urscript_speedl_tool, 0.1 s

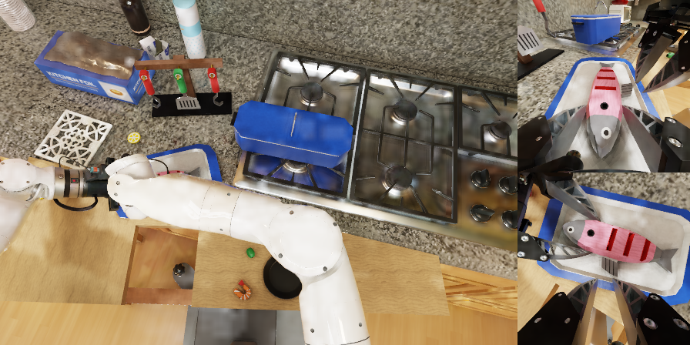R -252 811 261, -13 96 23, 88 1 48, 26. L -316 828 323, 80 57 20, 24 0 -97, 56. Camera 849, 0 92 40, 100 0 0

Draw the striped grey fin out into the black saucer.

speedl(in_tool([0.023, -0.007, -0.003, -0.09, 0.00, 0.34]), a=5) # right
rq_move(141) # right
speedl(in_tool([0.000, 0.000, 0.000, 0.00, 0.00, 0.00]), a=5) # left
rq_move(106) # left
